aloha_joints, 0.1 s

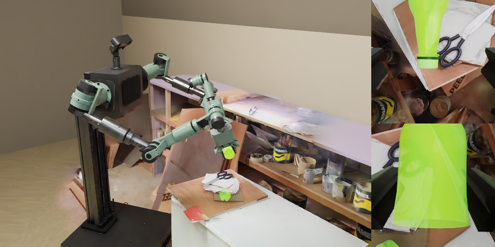R joints 158 -87 -80 -56 35 107 -96, 613 -91 181, 10 53 -84, 86 39 34, 50. L joints 17 84 -36 -93 -48 87 -16, 548 10 227, 40 -40 -82, -89 -40 -24, 75. Camera 938 -1615 903, -32 88 -34, 94 34 0
[0.293, 1.464, -0.631, -1.630, -0.839, 1.527, -0.280, 1.00, 2.755, -1.513, -1.395, -0.976, 0.616, 1.872, -1.682, 0.67]

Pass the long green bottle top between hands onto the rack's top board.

[0.289, 1.465, -0.628, -1.622, -0.842, 1.525, -0.274, 1.00, 2.763, -1.515, -1.394, -0.965, 0.615, 1.872, -1.681, 0.53]
